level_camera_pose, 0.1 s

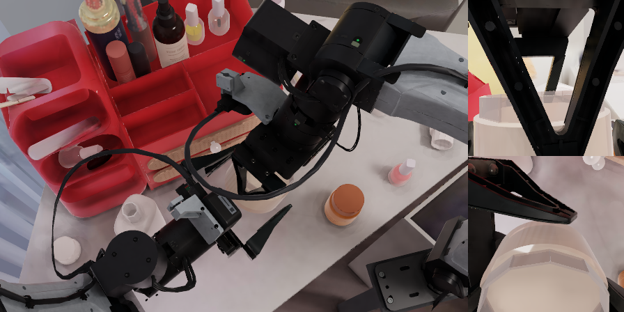R 38 633 213, -34 91 -24, 59 41 69, 78. L 28 652 207, 77 -7 63, 63 9 -77, 98. Camera 829, 0 94 35, 100 0 0
R509658303466591476559541569078 L507663302577493563563509423098

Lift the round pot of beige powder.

R509658303466591476559541569037 L507663302577493563563509423094
